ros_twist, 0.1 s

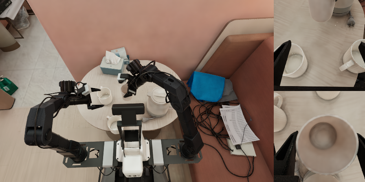R 307 31 200, 9 55 -83, 99 -16 0, 75. L 256 180 207, 27 -86 -42, -95 -30 0, 101. Camera -162 -13 963, 52 -2 -86, -3 -100 0

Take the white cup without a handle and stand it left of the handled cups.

right_twist: {linear: {x: -0.057, y: 0.049, z: 0.012}, angular: {x: -0.02, y: -0.02, z: 0.22}}
right_gripper: {position: 0.060}
left_twist: {linear: {x: 0.000, y: 0.000, z: 0.000}, angular: {x: 0.00, y: 0.00, z: 0.00}}
left_gripper: {position: 0.101}
